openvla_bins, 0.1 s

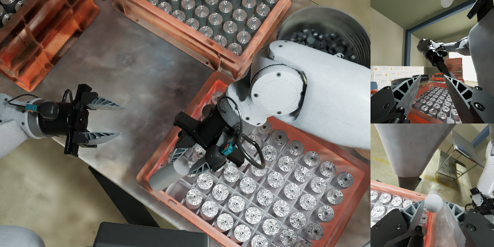R -7 78 752, -59 58 55, -79 -54 -29, 34. L -122 -3 770, 94 1 -33, -11 95 -29, 48. Camera 999, 0 -29 -96

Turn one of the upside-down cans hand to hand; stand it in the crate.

129 126 127 121 122 138 64 128 128 128 128 128 128 157
